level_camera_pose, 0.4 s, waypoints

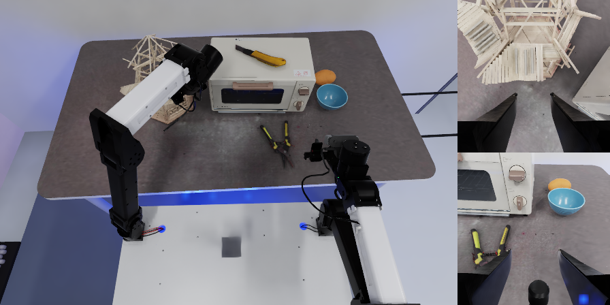R 299 699 414, -2 48 88, 100 0 2, 55. L -149 640 562, -35 82 45, 80 1 60, 39. Camera 847, -1 88 47, 100 1 0
R575675353498548588600500502055 L463660391465582545580501560039

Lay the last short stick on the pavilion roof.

R575675353498548588600500502056 L462660390465582545579500561040
